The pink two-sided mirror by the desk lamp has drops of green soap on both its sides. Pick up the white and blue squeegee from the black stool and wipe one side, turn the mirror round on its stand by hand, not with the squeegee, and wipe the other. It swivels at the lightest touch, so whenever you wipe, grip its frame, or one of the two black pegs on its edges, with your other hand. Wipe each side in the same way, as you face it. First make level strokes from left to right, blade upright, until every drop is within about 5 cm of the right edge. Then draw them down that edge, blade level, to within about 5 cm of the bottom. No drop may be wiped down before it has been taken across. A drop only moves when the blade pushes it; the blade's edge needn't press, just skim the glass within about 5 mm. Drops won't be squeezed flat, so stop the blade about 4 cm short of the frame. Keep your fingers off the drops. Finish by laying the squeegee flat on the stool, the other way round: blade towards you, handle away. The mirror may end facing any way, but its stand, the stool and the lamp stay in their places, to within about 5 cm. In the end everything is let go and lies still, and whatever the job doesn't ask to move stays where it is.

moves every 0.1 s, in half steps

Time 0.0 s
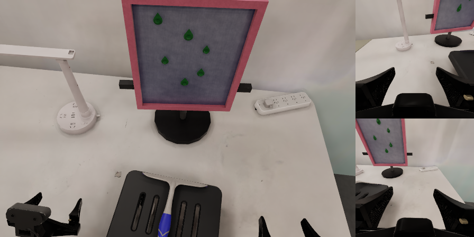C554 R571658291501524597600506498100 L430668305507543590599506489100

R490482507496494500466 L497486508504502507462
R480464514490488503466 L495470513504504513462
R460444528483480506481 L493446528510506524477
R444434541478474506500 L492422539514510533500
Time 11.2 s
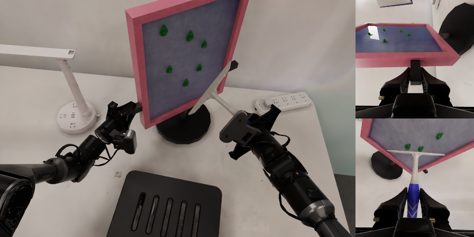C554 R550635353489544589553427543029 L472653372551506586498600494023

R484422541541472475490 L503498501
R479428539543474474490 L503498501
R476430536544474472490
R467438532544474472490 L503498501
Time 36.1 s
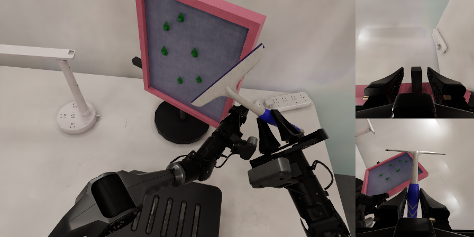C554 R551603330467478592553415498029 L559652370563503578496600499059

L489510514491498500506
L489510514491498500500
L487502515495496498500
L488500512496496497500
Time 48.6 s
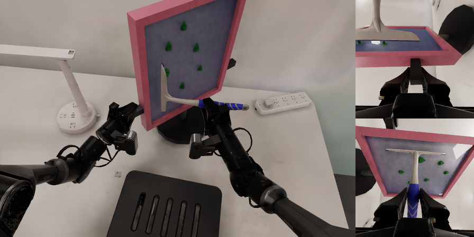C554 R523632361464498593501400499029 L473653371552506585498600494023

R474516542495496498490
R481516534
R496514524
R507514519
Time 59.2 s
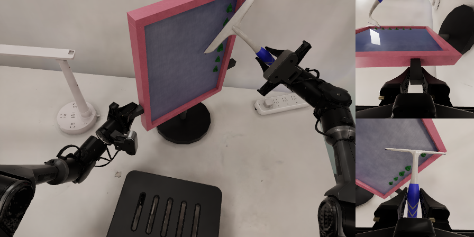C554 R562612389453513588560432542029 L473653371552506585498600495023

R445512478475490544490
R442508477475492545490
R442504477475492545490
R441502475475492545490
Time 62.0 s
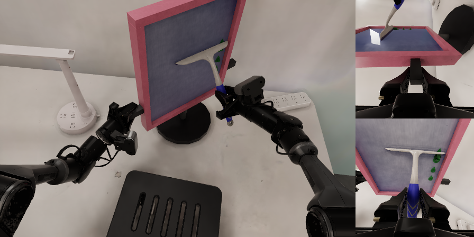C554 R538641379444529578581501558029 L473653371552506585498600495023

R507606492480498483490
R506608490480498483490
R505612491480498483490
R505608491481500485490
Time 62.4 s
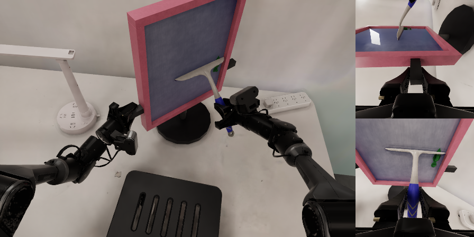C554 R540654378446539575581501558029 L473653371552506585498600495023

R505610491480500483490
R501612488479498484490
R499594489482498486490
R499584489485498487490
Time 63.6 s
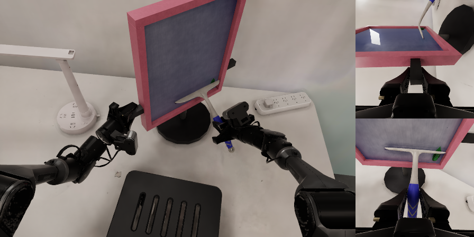C554 R542673374451554569582500558029 L473653371552506585498600495023

R537456453
R542434453506498504490
R539426452507496505490
R532436456506494504490
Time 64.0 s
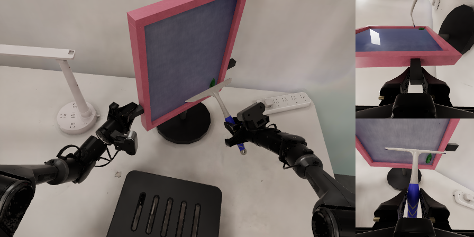C554 R550663367452552571582499557029 L473653371552506585498600495023

R525448461504494503490
R511472472
R500490482
R497500488
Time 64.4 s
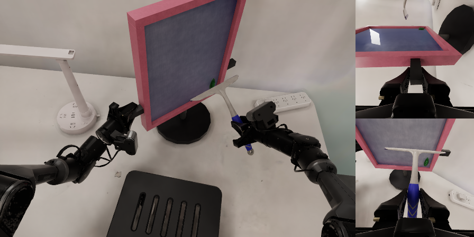C554 R553658364451550571582499558029 L473653371552506585498600495023

R496502491
R496500493
R496498493
R497500495
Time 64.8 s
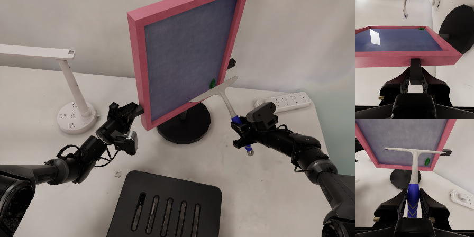C554 R552658363450550570581499558029 L473653371552506585498600495023

R498500496
hold
hold
hold
R481514498503500496490
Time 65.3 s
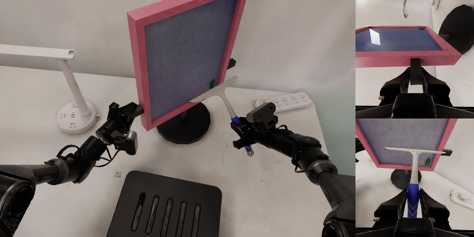C554 R552658363449550570581500559029 L473653371552506585498600495023

R464526495505500491490
R445536487508502480490
R432538480511504472490
R445530483511506472490
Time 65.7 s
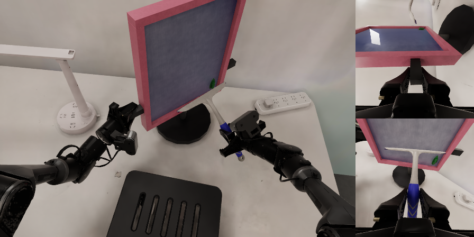C554 R543664360454552572580490559029 L473653371552506585498600495023

R454518469510506466490
R456508455509506460490
R471504463507506468490
R474496452503502470490
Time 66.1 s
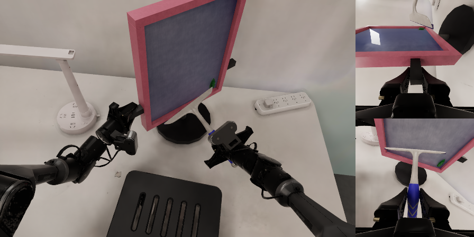C554 R535664353465556575577471557029 L473653371552506585498600495023

R480488441500502469490
R482484440498502468490
R480482432496496469490
R482482426490492471490
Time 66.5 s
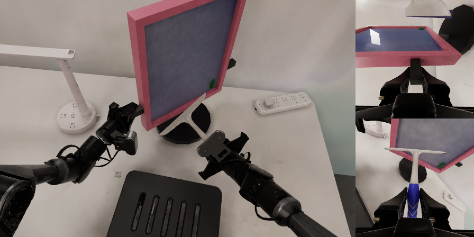C554 R531660343474560576571459557029 L473653371552506585498600495023

R482482418485490474490
R485492438487492482490
R482490440487488486490
R476484434487482486490
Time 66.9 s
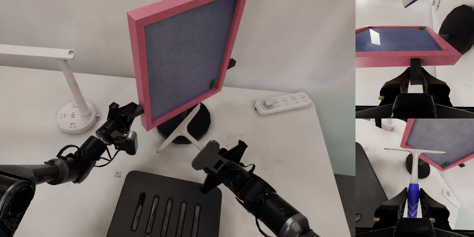C554 R530658332477568570564456564029 L473653371552506585498600495023

R472480420481476485490
R476484443486482489490
R474486442485478492490
R468486435483472493490
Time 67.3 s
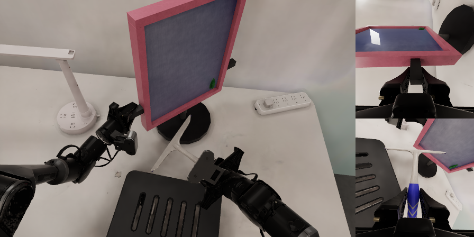C554 R526655322474575561553459574029 L473653371552506585498600495023

R468486440485472492490
R461484434481466494490
R459484429479462493490
R453486427477454494490
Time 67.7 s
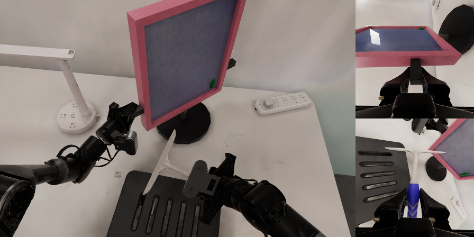C554 R521653311467582547538465586029 L473653371552506585498600495023

R451488428478452495490
R450492435478450495490
R450498442478450495490
R449506454476450496490
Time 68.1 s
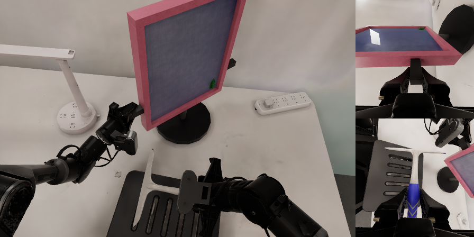C554 R514651302458586528514475596029 L473653371552506585498600495023

R448514463474450497490
R449522474473450500490
R451528486474452502490
R456540497475456503490 L500500500499500498540
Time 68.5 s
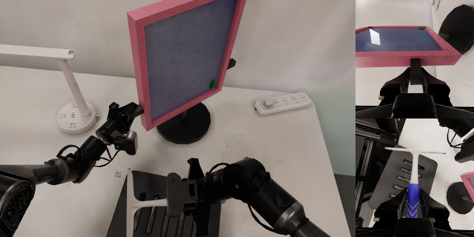C554 R506654299454589505488488598029 L474652371552505585497600496030

R461546506473460504490 L500500500499500498540
R472560507478468504490 L495508498496498497530
R478572506482476504490 L486520498492496497510
R487570500488484503490 L474518479489496501500
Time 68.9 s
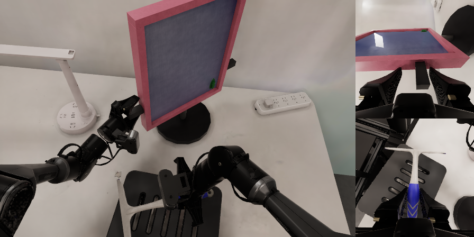C554 R502664302452587490473497596029 L475650371554503584497600499066

R491564495492492502490 L463514460486496503500
R494552496494496501490 L450516444479494503500
R495544498 L443522439474492506500
R496530495 L443542452464488504500
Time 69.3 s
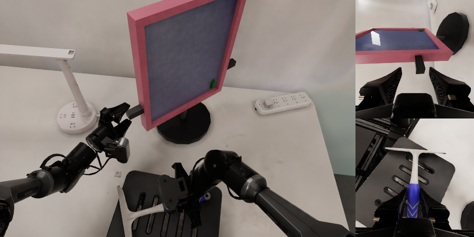C554 R502672302453587487470498595029 L468650362551511585496599490066

R497518495 L447558468458482501500
R497512495496500502533 L455570477452478497500
R496510495496500502533 L459574480449478496500
R497508495496498500526 L470568479448476494500
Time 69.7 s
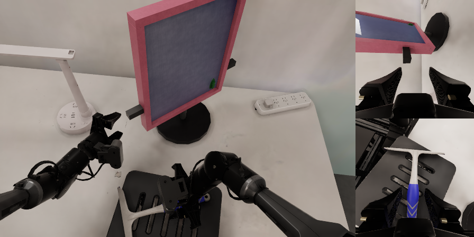C554 R502672302452587488471498596057 L462658358543530585498595468066

R499508494496498500506 L481562476445478493500
R502488495 L500550473445480493500
R505466497 L514538473446480491500
R512438501 L535522467446482491500
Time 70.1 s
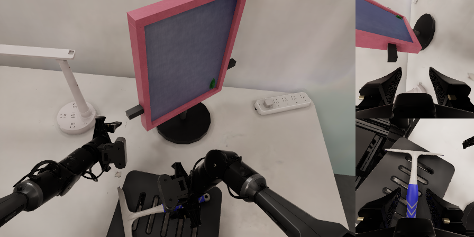C554 R501670302451586487471498596060 L463665353537552577505582443066

R520418504499500498500 L549512463446484491500
R519434502 L536508469462486494500
R521450506503504501500 L538502464466488494500
R520462510506506504500 L548496457465490493500
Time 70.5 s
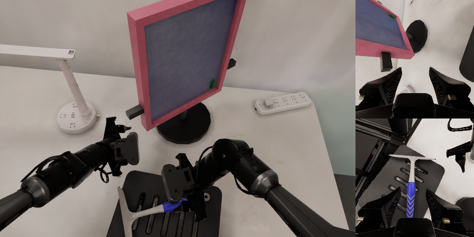C554 R504660304450586489472496596060 L471664348534566567510568428066

R523462515510508506500 L555492453463490493500
R528462524512510505500 L556490446463490493500
R532464533512516505500 L555492440463490493500
R535466541512518505500 L555492435463490493500
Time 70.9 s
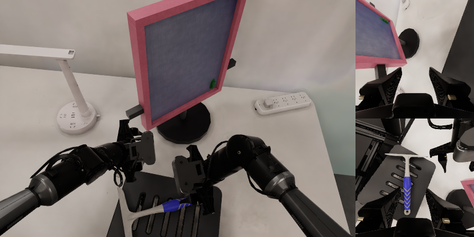C554 R509655309447585498480490597060 L482661340535575556515555418066

R527472532511514504500 L539496448471492496500
R531472536512516505500 L534498443471492496500
R537468544516520506500 L537502435468492498500
R545464551518522505500 L542500426465490497500
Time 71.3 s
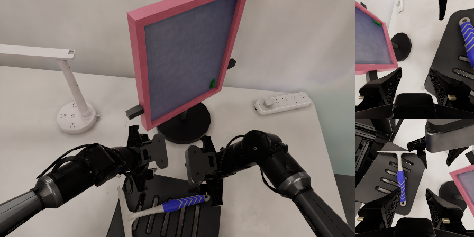C554 R515651315446584508490484598060 L490658331536581547519542412066

R534472537512518503500 L529504441472492498500
R535472534512516503500 L525508437469492500500
R541468538515520504500 L525512428465492501500
R551462544517522503500 L530510416462490501500
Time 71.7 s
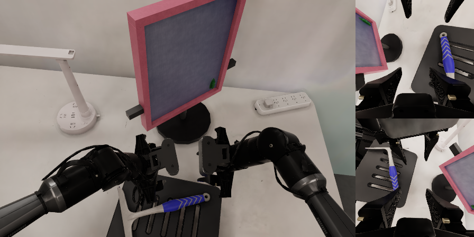C554 R522648321446582519501478597060 L496657320536586536523529407066

R534472532514516502500 L518512438471492501500
R527476523510512502500 L511514441472492502500
R522478518510510502500 L509514442473492504500
R522478518510510502500 L510514439471492505500
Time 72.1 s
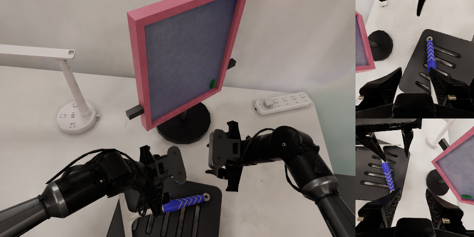C554 R527645325447581527508473596060 L499657311536590526527517405066

R520480517510508502500 L509514445473494504500
R513482514507506501500 L504514458479494503500
R506486508504504500500 L502514463482494504500
R502488504 L500512469485496505500
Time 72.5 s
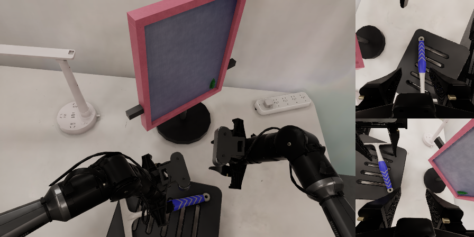C554 R529644327448580530511471595060 L500657305535592519529509405066

R502488504 L499512471485496505500
R502490504 L498512472485496505500
R502490504 L498512474487496504500
R502490504 L498512474487496504500
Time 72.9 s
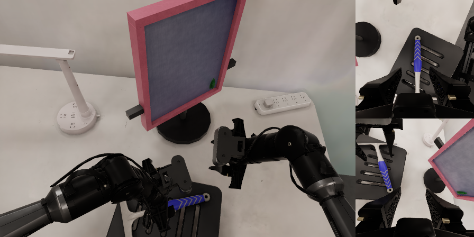C554 R529644327448580530511471595060 L501658302535593515530504405066

R502490504 L498510477487498506500
R502494504 L497510481489498505500
L496510487491498504500
L496510491494498505500
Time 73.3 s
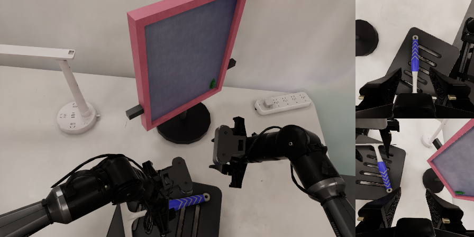C554 R529643327448579531511470595060 L501658300534593513531502405066

L496510491494500505500
L496512491494500505500
L494512492494500505500
L496508493
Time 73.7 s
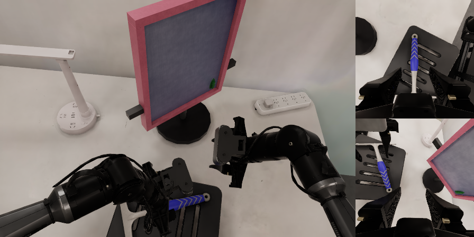C554 R529643327448579531511470595060 L501658300533594512531501405066

L498504496
hold
hold
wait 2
L508520507500500504500
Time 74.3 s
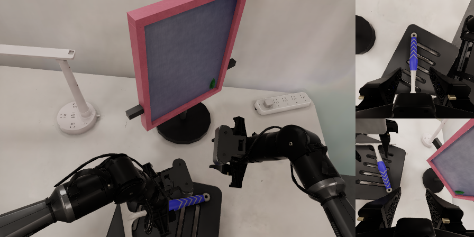C554 R529643327448579532511470595060 L501659299532594511531500405066

L516542514498502510500
L522564518497502512500
L527574523499504512500
L520550519503504505500
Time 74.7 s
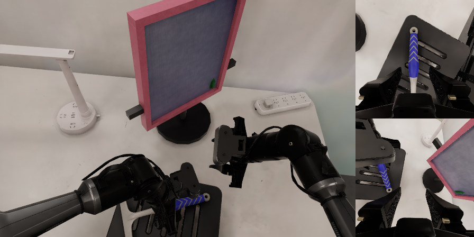C554 R529643327448579532511470595060 L504669301525597506531498405066

L513538514
L508536507
L503528505
L500518504
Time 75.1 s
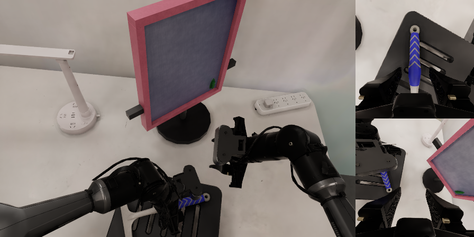C554 R529643327448579532511470595060 L505674302525597507531499405066

L500508504503502501460
L499504503503502501460
L499504503503502501460
L499504503503502501469
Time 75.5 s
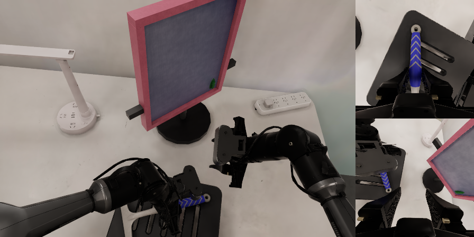C554 R529643327448579532511470595060 L505675302525597507531499405029

L499502503503502501472
L499502503503502501472
L499502503503502501472
L498488501501498502490
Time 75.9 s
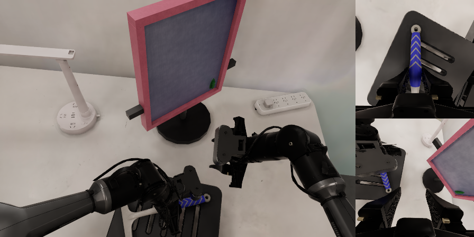C554 R529643327448579532511470595060 L505675302525597507530500405029

L496472502500496500490
L495472503500486500490
L494474501499476498490
L493476504498464496490
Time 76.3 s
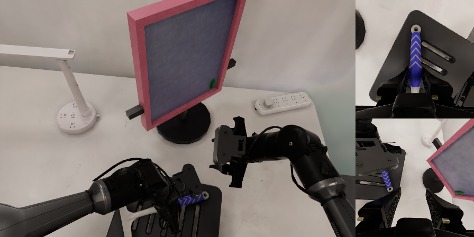C554 R529643327448579532511470595060 L504673303523597510536501407029

L493476504498458496490
L490478503496452497490
L490480503496450497490
L488478503498448496490
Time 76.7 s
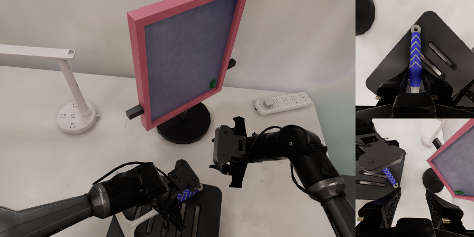C554 R529643327448579532511470595060 L503673303520597514558501418029

L489478505498448496490
L489480505500448496490
L489482505498448496490
L489482505498448496490
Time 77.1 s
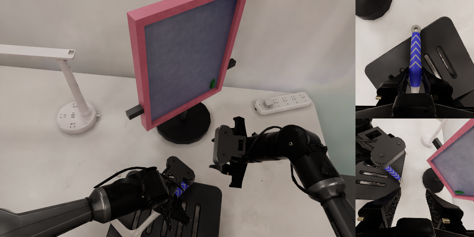C554 R529643327448579532511470595060 L501672304515597520577501437029

L489484505498448496490
L489488505498448496490
L489492505498448496490
L488494503499448498490
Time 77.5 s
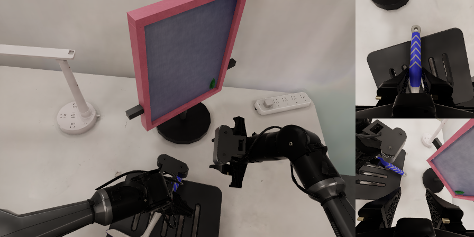C554 R529643327448579532511470595060 L500672305511597523592500460029

L487496504497448499490
L487496504497452499490
L489496505497454499490
L491502504499464498490
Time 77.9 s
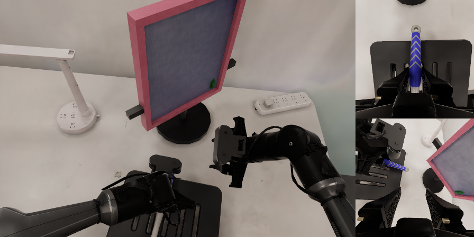C554 R529643327448579532511470595060 L499672306505597525599499483029

L493510504500472500490
L494514501500484500490
L493520499498490501490
L497512499498494501490
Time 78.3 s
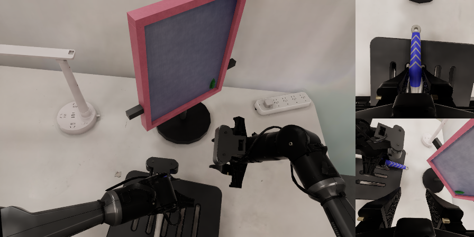C554 R529643327448579532511470595060 L498675306503597525600499491029

L500504500
L500504500500494500532
L499504498500494500532
L499504498500496500525
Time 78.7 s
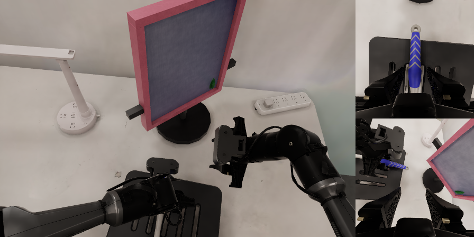C554 R529643327448579532511470595060 L498675306503597526600499491057

L497500499498496501505
hold
hold
hold
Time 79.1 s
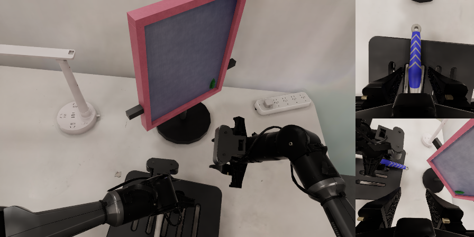C554 R529643327448579532511470595060 L498676306503597526600499492060

L496476502501498497500
L497452504
L487418515506492486500
L476392528513488476500
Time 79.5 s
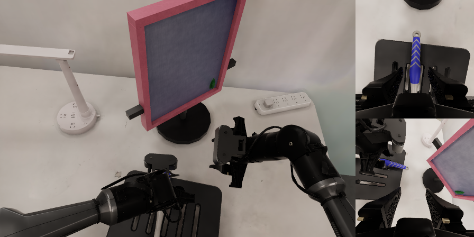C554 R529643327448579532511470595060 L497668308506596528600495495060

L467388532515486471500
L462394532515486471500
L474430519511492481500
L486464507505496491500
